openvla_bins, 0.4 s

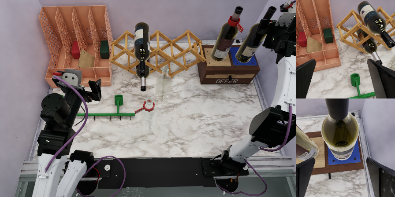R 483 -252 836, 9 -59 80, 100 9 -4, 85. L -219 -70 728, 19 -86 48, 98 17 -9, 86. Camera 941, 0 -49 -87

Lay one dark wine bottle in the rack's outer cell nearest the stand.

134 107 160 127 128 132 255 128 128 128 128 128 128 254
